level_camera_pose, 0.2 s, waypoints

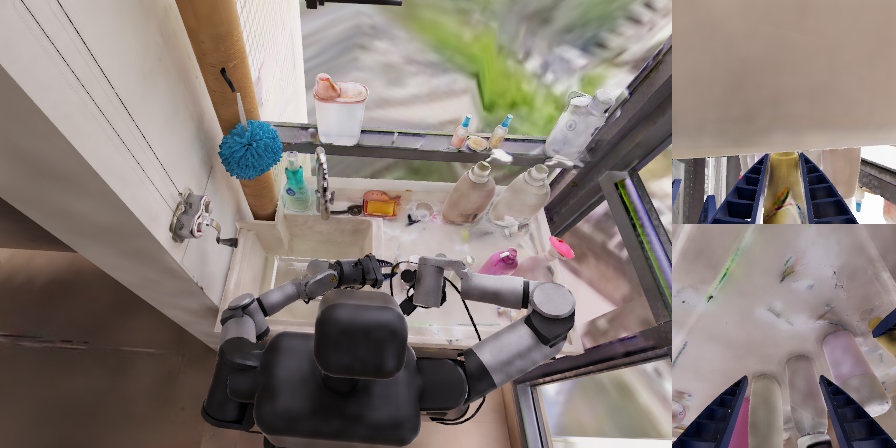R 313 1086 399, 22 94 24, -66 -4 75, 66. L 221 1150 497, 90 38 24, -28 6 96, 28. Camera 1187, 1 86 51, 100 -2 0
R578772350522594524434496575066 L555787374590538524472506596028

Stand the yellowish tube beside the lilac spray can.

R578772350522594525434496575067 L555790374590537524472505596008
